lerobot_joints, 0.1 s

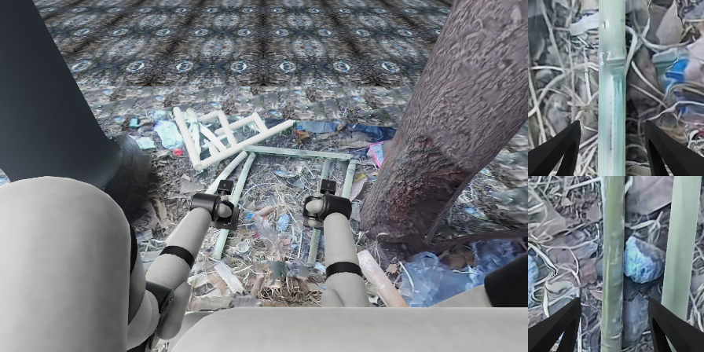R joints 14 -21 1 -93 -10 55 16, 533 -119 69, 46 -12 -88, -25 -97 0, 54. L joints -5 12 -12 -78 12 48 0, 554 180 44, 46 -8 -88, -17 -99 0, 52. Torso joints 11. Base. Camera 65 59 749, 70 0 -72, 0 -100 0
{"right_j1.pos": 14.0, "right_j2.pos": -21.0, "right_j3.pos": 1.2, "right_j4.pos": -93.0, "right_j5.pos": -9.7, "right_j6.pos": 55.3, "right_j7.pos": 15.9, "right_grip.pos": 60, "left_j1.pos": -4.5, "left_j2.pos": 11.7, "left_j3.pos": -12.1, "left_j4.pos": -77.9, "left_j5.pos": 12.1, "left_j6.pos": 48.4, "left_j7.pos": -0.5, "left_grip.pos": 58, "t1.pos": 10.8, "forward.pos": 0.0, "left.pos": 0.0, "turn_left.pos": 0.0}

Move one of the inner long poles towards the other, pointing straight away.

{"right_j1.pos": 14.0, "right_j2.pos": -21.0, "right_j3.pos": 1.2, "right_j4.pos": -93.0, "right_j5.pos": -9.7, "right_j6.pos": 55.3, "right_j7.pos": 15.9, "right_grip.pos": 60, "left_j1.pos": -5.6, "left_j2.pos": 9.5, "left_j3.pos": -11.8, "left_j4.pos": -71.0, "left_j5.pos": 9.6, "left_j6.pos": 43.7, "left_j7.pos": -2.0, "left_grip.pos": 60, "t1.pos": 10.8, "forward.pos": 0.0, "left.pos": 0.0, "turn_left.pos": 0.0}
